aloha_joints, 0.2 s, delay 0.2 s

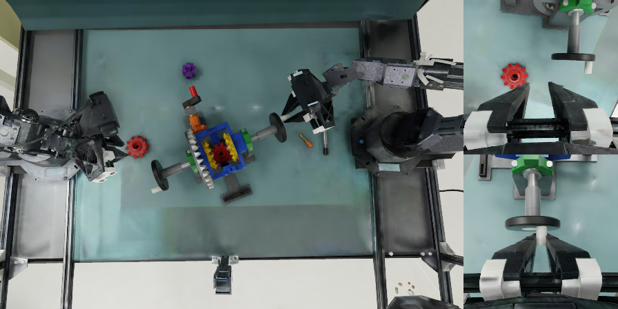R joints -27 -19 52 46 39 -81, 47 -166 122, -22 56 -80, 93 37 0, 12. L joints -19 -37 51 13 54 -51, -42 234 166, 4 -41 -91, -90 -41 15, 26. Camera -161 -10 797, 16 -2 -99, -2 -100 2
[-0.325, -0.642, 0.886, 0.222, 0.944, -0.888, 0.42, -0.471, -0.333, 0.912, 0.800, 0.686, -1.406, 0.20]

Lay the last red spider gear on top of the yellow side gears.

[-0.251, -0.667, 0.906, 0.165, 0.938, -1.087, 0.58, -0.471, -0.333, 0.912, 0.800, 0.686, -1.406, 0.17]
